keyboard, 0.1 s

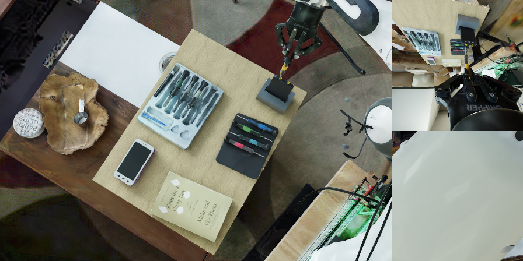R 249 1145 473, -26 71 -65, 91 -3 -40, 11. Camera 1643, 0 97 24, 100 0 0

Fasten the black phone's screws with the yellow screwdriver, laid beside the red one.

> d2 w1 x10
